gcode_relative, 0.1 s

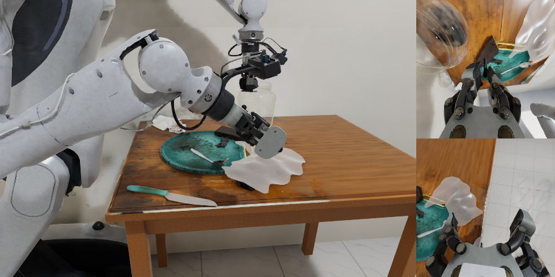R 450 -246 161, 80 12 -59, 15 -99 0, 121. L 514 156 173, 1 -11 -99, -4 -99 11, 8. Camera 282 -727 364, 10 92 -38, 99 -11 0

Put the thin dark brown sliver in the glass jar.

T2 G91 G1 X6.1 Y21.3 Z17.0 A1.9 B0.3 C-2.3 S3.8
